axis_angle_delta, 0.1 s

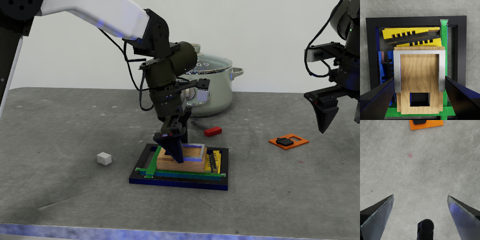R 300 -283 120, 25 1 -97, 42 -90 11, 78. L 313 17 42, 0 -27 -96, -100 5 -1, 68. Camera -338 -46 368, 93 9 -37, 10 -99 0

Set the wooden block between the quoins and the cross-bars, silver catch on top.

right rotation: 0.87 0.36 0.33 0.1; gripper: 7.8
left position: 0.1 0.0 -0.3; rotation: 0.01 0.28 0.96 0.5; gripper: 5.7
